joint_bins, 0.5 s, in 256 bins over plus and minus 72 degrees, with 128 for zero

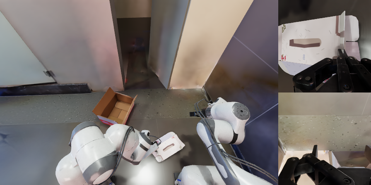R joints -4 -63 -8 -162 -3 127 -9, 346 -367 392, 47 2 -88, 0 100 2, 88. L joints -46 10 -12 -148 -103 156 18, 211 -99 61, -15 -58 -80, -40 78 -48, 2. Camera -46 31 1106, 65 -1 -76, -4 -100 -1

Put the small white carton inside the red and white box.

128 128 128 128 128 128 128 255 128 127 128 128 129 128 127 0
